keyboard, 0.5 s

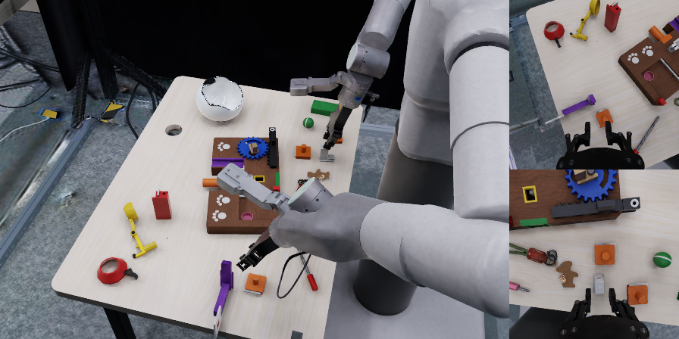R 191 912 980, -26 97 3, 9 0 100, 29. L -7 833 573, -42 86 28, 56 0 83, 25. Camera 984, 0 72 69, 100 0 0

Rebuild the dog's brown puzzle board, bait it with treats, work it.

R> a3 f17 L> x1
